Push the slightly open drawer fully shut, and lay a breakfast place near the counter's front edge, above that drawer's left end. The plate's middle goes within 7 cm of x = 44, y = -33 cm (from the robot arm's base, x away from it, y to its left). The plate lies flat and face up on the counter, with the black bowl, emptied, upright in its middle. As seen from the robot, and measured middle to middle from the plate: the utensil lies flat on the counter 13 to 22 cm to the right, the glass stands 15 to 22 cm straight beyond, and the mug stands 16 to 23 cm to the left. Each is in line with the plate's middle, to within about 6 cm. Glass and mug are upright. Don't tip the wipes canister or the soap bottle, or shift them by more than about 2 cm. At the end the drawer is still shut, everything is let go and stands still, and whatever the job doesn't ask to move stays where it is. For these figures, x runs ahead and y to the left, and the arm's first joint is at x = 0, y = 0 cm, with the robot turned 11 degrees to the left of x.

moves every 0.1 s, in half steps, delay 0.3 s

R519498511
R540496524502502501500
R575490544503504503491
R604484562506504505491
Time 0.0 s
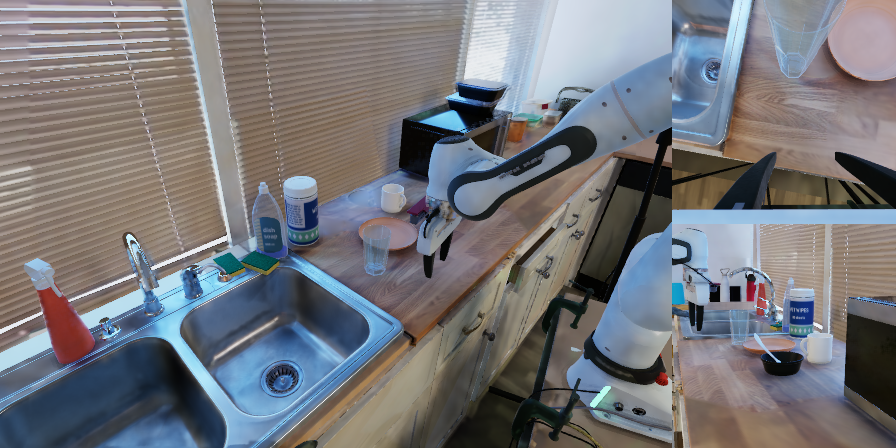C531 R561647437501600496559503581088e648529380

R628478572508504506490
R639474572510502507494
R639472571511502509491
R638474568511502509493
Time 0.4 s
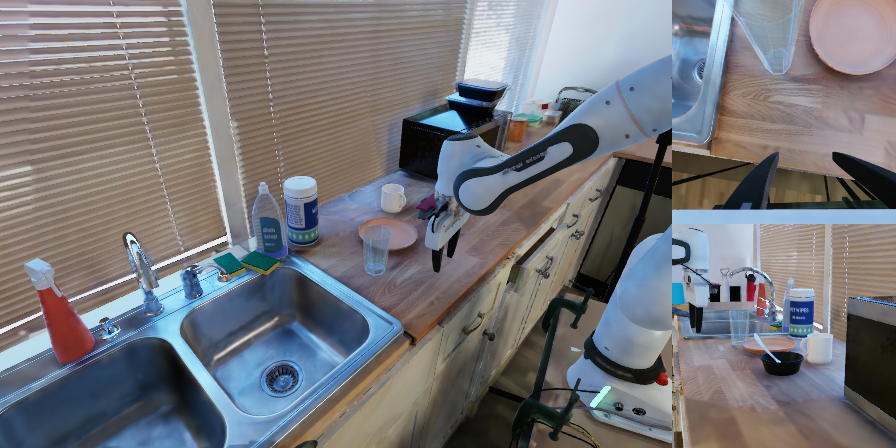C531 R571647445500600495562504579077e651529379

R636474567512502508490
R635476566512502508493
R632478567512502508491
R632480567512502508493
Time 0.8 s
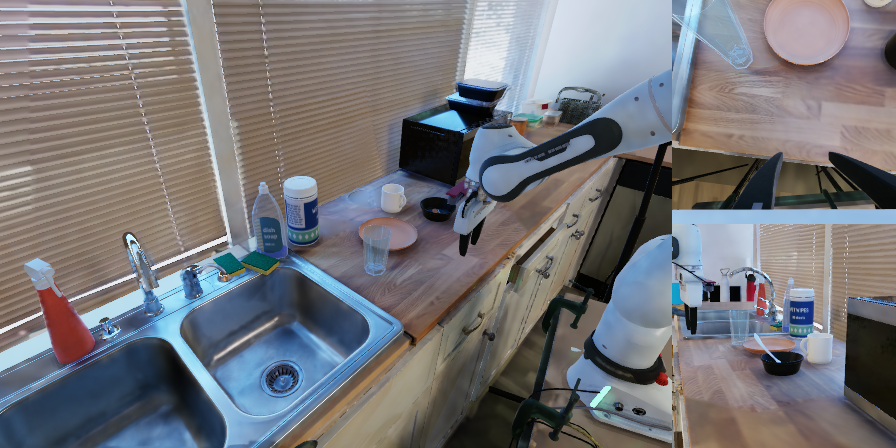C531 R592644457497600499564503577065e658530373

R631480569512502508490
R629480570512502508493
R628480572512502508491
R626480576510502507493
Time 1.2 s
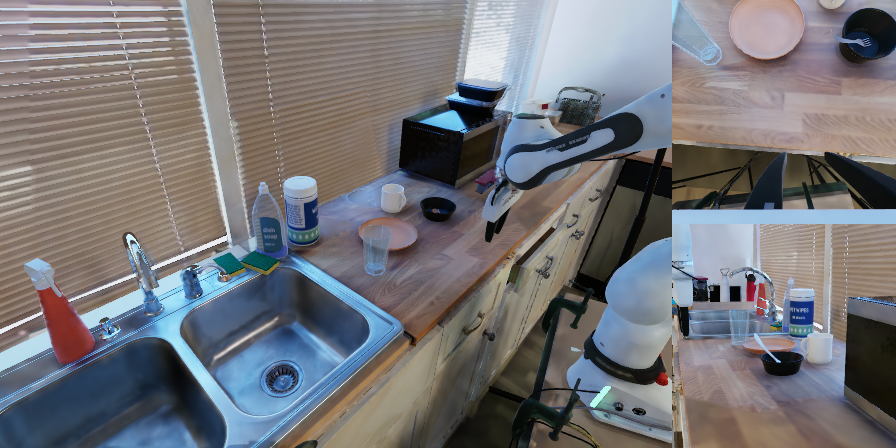C531 R612641468494600502567503574053e663532369

R626476580511502505491
R627476585511502505493
R628478587509502504491
R630482591510502502493
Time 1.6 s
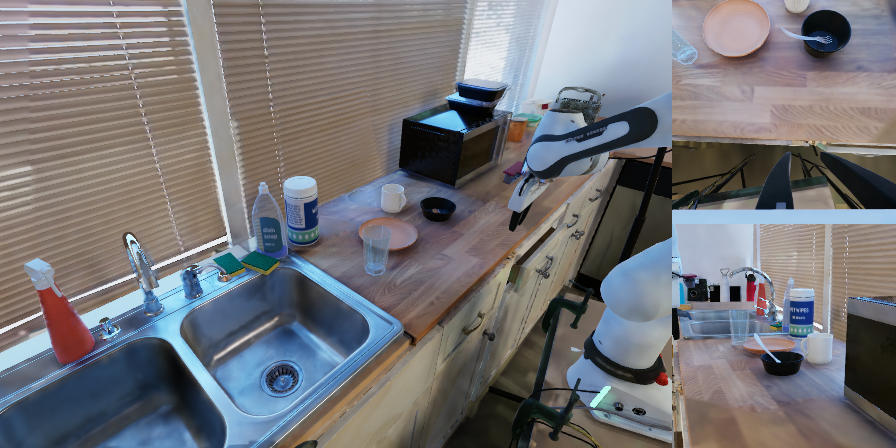C531 R631639478490599506569503572041e665532368

R622486589508502501492
R611488584506502501495
R586490569506500501495
R564492557
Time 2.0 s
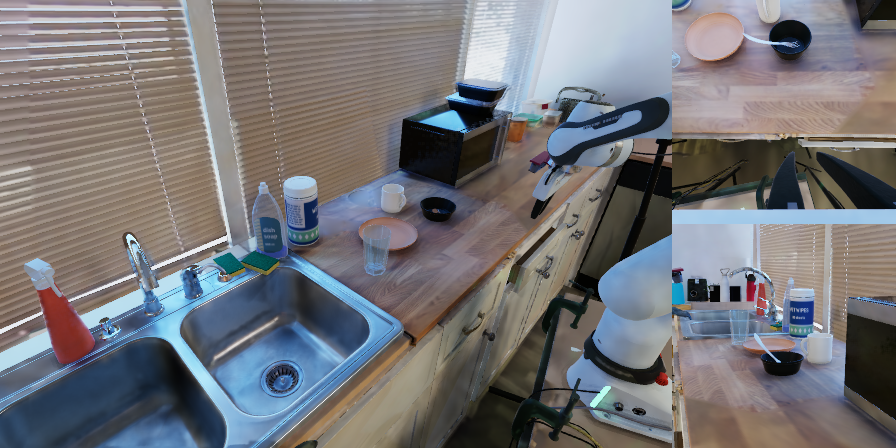C531 R650636488486599511571502570030e665532371

R537496540
R517496530
R507498523
R503496519
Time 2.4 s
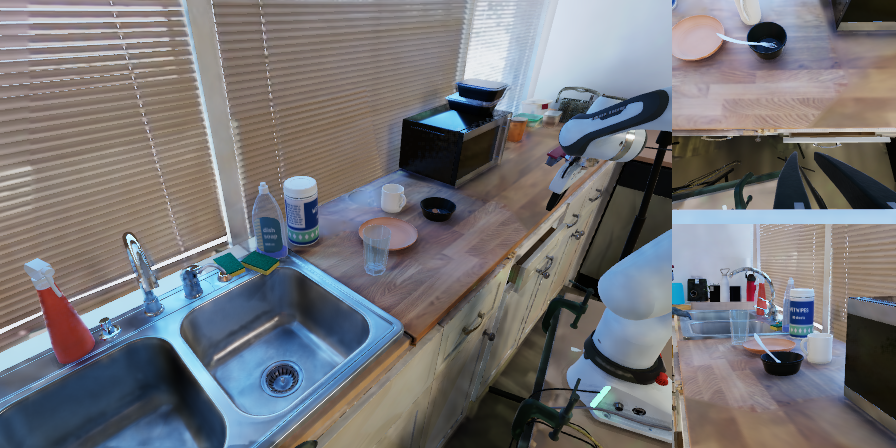C531 R661635495486598512572501570026e665531376

R502496516
R502496516
R501496513
R502498510
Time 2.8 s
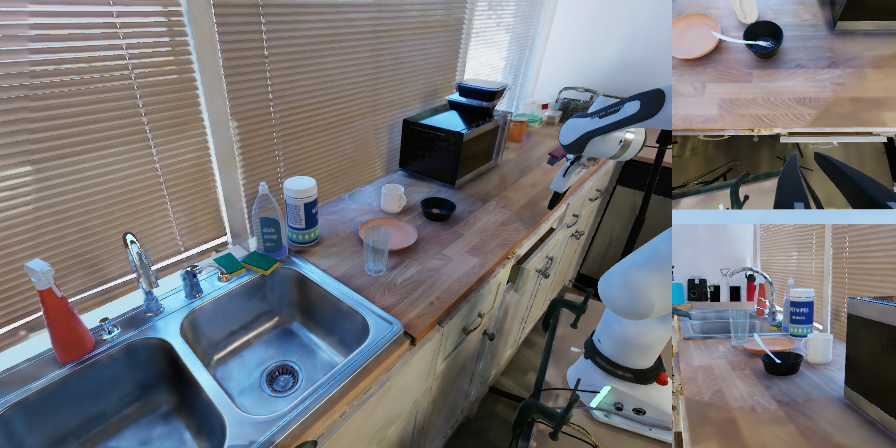C531 R662635496487598512572501570026e664531378

R500500504
hold
hold
hold
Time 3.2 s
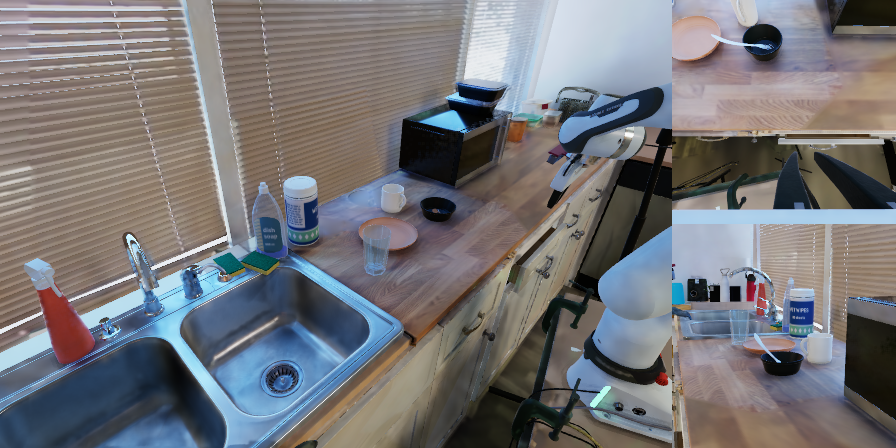C531 R662634498486598513571500570026e664531379

hold
R504524495
R507548490
R511578485
R512596479
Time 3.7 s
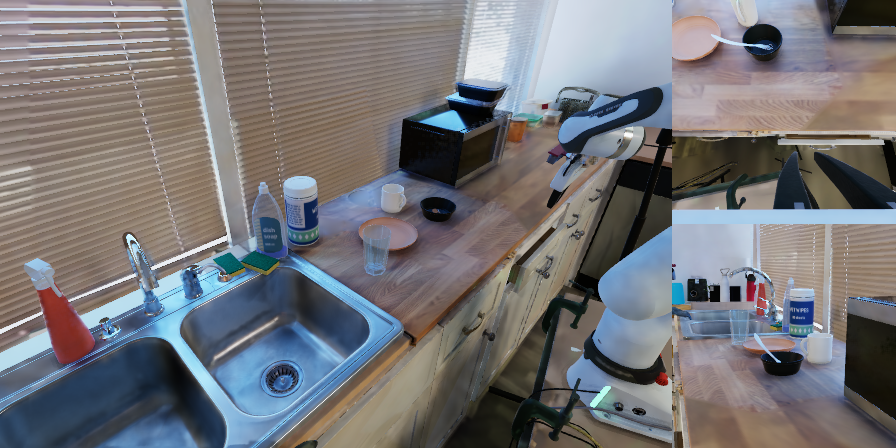C531 R662635498486598513571500570026e664530380

R511604474500500500500
R507578479
R506576481
R505578483
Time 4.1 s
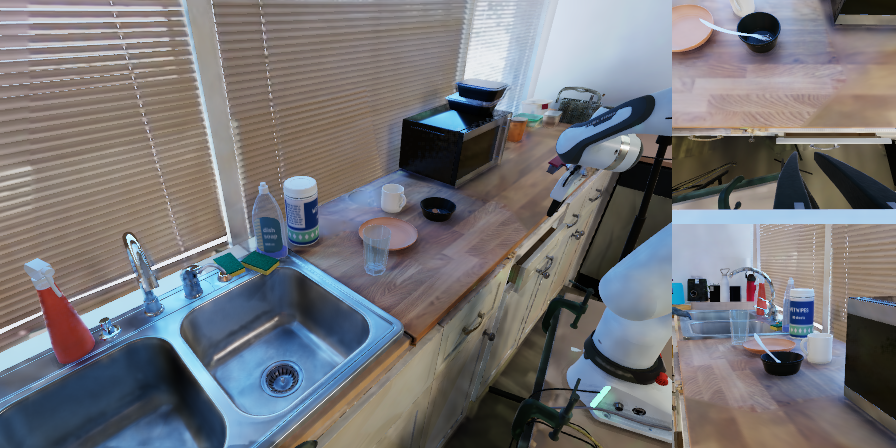C531 R665646497486598514571500570026e662530384

R507590479501500503500
R506578481
R506582481
R505586483
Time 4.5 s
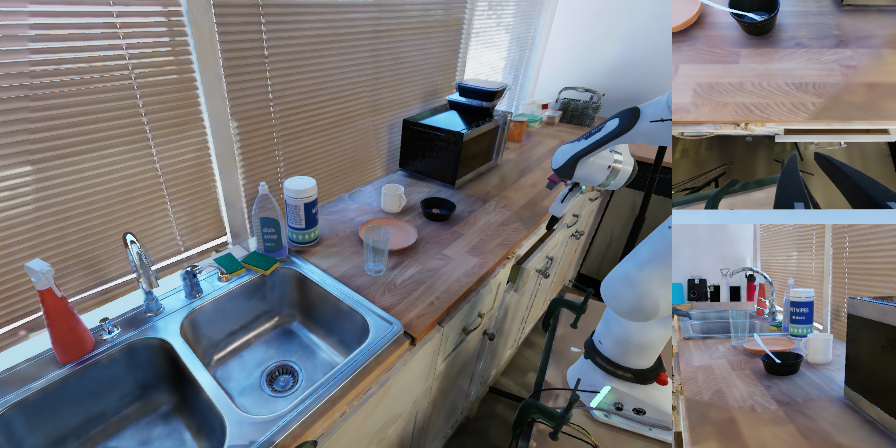C531 R666657495485598514571501570026e660530391

R505592483
R507602484
R511606485498498495500
R511598490497498492500
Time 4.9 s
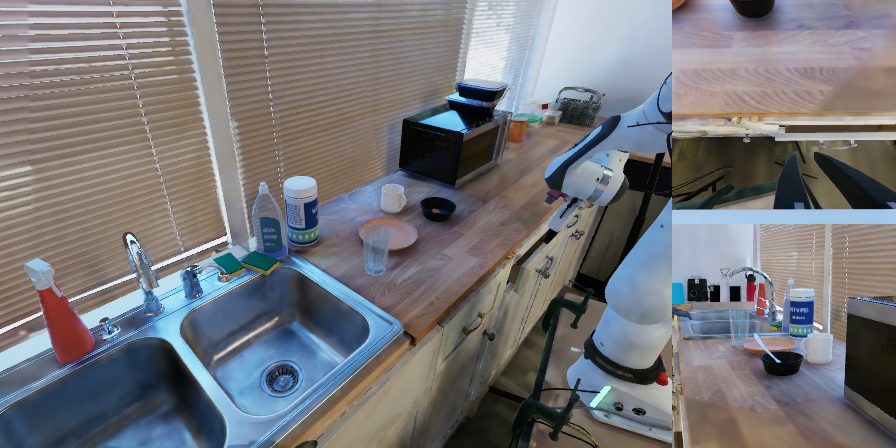C531 R666668493483597515572502569026e654532401

R508598497497498492500
R503600503496498494500
R502584505
R496568514
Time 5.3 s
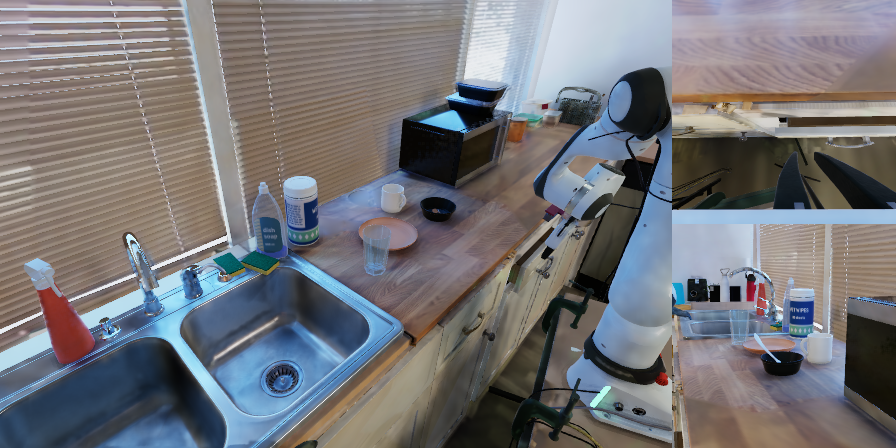C531 R667682491484597516572501569026e644536414

R486552522
R473532532
R464520537
R459512539
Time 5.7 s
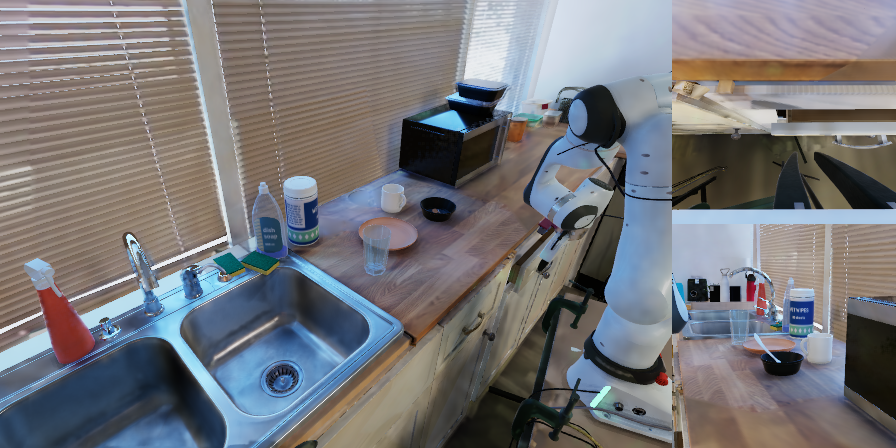C531 R667692492487598514572500570026e636542425

R455508537
R461504529499502506500
R457502529499502506500
R457502529499504506500
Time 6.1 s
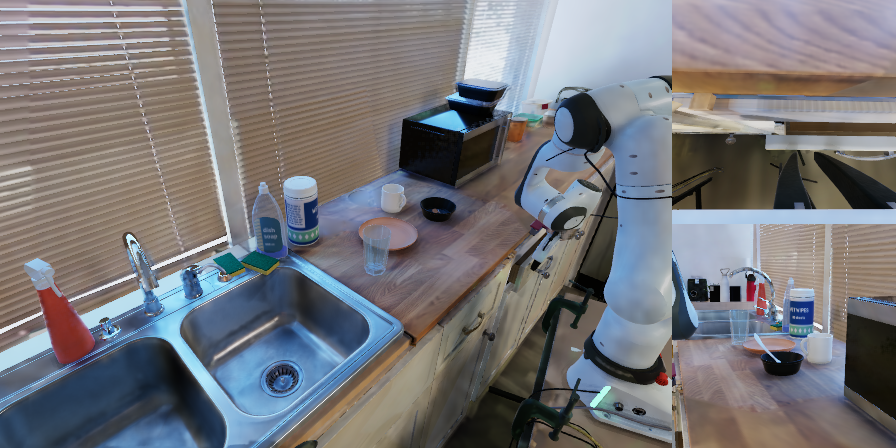C531 R664695497487598515570498571026e633545429

R457502529498504505500
R460502526498504505500
R462502522498502505500
R462502521498502505500
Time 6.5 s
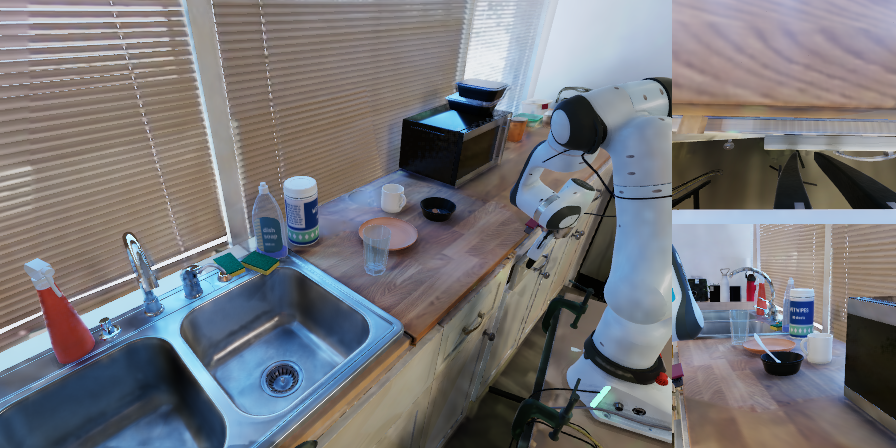C531 R661695500487598515570498571026e632546430

R459500523498502505500
R456498526498502505500
R452498529498500505500
R450496528499500506500
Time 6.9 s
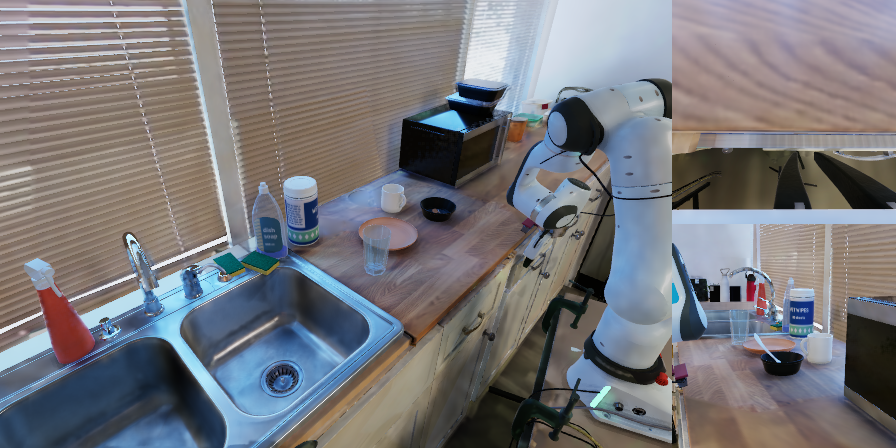C531 R661695501488598515571498570026e631547431

R450496528499500508500
R450496528499500508500
R450496528499500508500
R450494528499500508500
